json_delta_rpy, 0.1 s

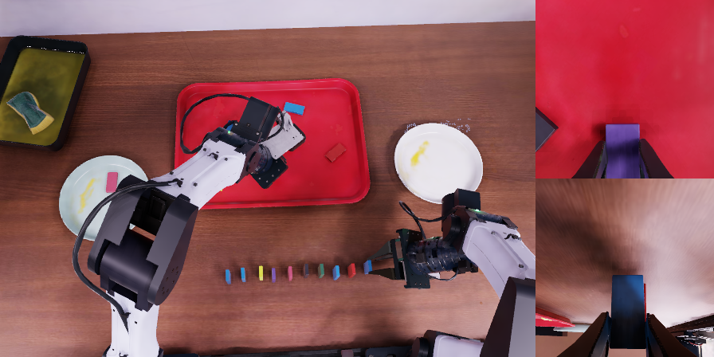R 178 -181 44, 2 67 -75, -100 -1 -4, 19. L 405 2 25, 28 -33 -90, -79 -61 -3, 19. Camera 27 28 902, 36 -1 -93, -4 -100 0

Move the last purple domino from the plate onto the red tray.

{"right": {"rotation": {"roll": 0.1, "pitch": 0.1, "yaw": -0.2}, "grip": 0.13}, "left": {"position": {"x": 0.6, "y": -1.0, "z": -3.9}, "rotation": {"roll": -0.4, "pitch": -0.2, "yaw": 0.4}, "grip": 0.14}}
